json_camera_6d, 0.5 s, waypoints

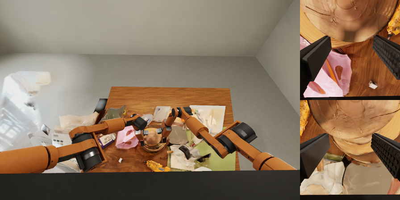R 73 270 1016, -19 62 76, -11 -78 61, 60. L -45 285 1015, 16 60 78, 11 78 -62, 62. Base. Camera 1105, 0 -62 -78
{"right": {"position": [0.073, 0.270, 1.016], "rotation": [-0.976, -0.027, -0.216, -0.114, -0.781, 0.614], "gripper": 0.060}, "left": {"position": [-0.045, 0.285, 1.015], "rotation": [0.982, -0.183, -0.056, 0.109, 0.779, -0.618], "gripper": 0.062}, "base": [0.000, 0.000, 0.000]}

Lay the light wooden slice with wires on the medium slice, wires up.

{"right": {"position": [0.074, 0.269, 1.023], "rotation": [-0.976, -0.025, -0.214, -0.114, -0.782, 0.613], "gripper": 0.060}, "left": {"position": [-0.037, 0.282, 1.021], "rotation": [0.982, -0.180, -0.057, 0.107, 0.778, -0.619], "gripper": 0.060}, "base": [-0.001, 0.000, 0.000]}
